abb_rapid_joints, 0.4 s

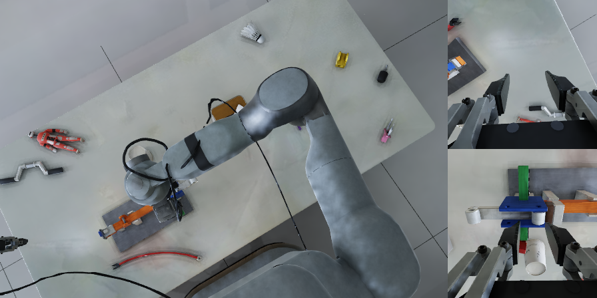R joints 17 80 -79 93 -18 3 -71, 371 67 170, 9 1 -100, -4 100 0, 33. L joints -50 -40 139 -69 88 -27 -43, 443 476 189, 1 -24 -97, 46 86 -21, 44. Camera 143 0 1365, 21 -12 -97, -48 -88 0
T_ROB_R: MoveAbsJ [17.0,79.7,-78.5,92.8,-18.2,3.1,-71.4], vmax, fine, tool0;
T_ROB_R: g_MoveTo 33.3;
T_ROB_L: MoveAbsJ [-50.0,-39.7,139.2,-68.6,88.4,-26.8,-43.0], vmax, fine, tool0;
T_ROB_L: g_MoveTo 44.4;

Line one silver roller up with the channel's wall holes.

T_ROB_R: MoveAbsJ [18.7,72.8,-79.9,95.3,-16.5,7.8,-69.3], vmax, fine, tool0;
T_ROB_R: g_MoveTo 33.6;
T_ROB_L: g_MoveTo 44.6;
